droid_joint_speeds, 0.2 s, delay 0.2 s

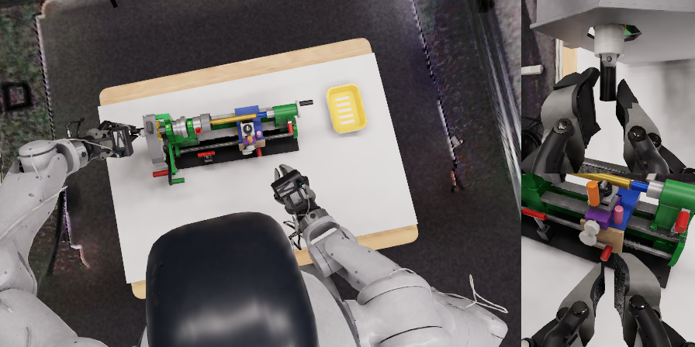R joints -109 -48 56 -117 -68 25 0, 329 -134 154, 88 32 -34, 34 -94 0, 7. L joints 28 -50 1 -50 87 -23 38, 508 214 104, 32 -73 -61, -87 2 -48, 13. Camera 155 -49 1361, 14 -3 -99, -20 -98 0

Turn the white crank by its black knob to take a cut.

[0.00, 0.00, 0.00, 0.00, 0.00, 0.00, 0.00, 0.95, -0.05, -0.01, -0.01, 0.01, 0.00, -0.05, 0.00, 0.95]
